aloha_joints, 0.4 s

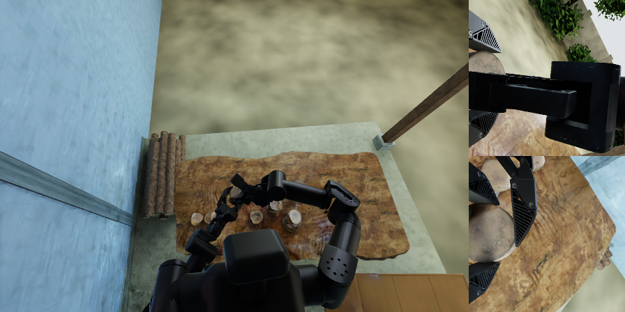R joints -63 -38 78 -113 -96 54 -38, 399 15 188, 32 38 -87, 76 -65 0, 72. L joints 19 20 -28 -122 -22 17 -6, 404 8 198, 81 -49 -31, -58 -69 -43, 70. Camera 68 45 1310, 44 -3 -90, -6 -100 0
[0.332, 0.356, -0.485, -2.133, -0.391, 0.302, -0.111, 0.68, -1.093, -0.659, 1.365, -1.968, -1.668, 0.940, -0.667, 0.70]

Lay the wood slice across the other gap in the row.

[0.332, 0.360, -0.487, -2.133, -0.387, 0.300, -0.106, 0.52, -1.093, -0.660, 1.365, -1.970, -1.669, 0.940, -0.666, 0.83]
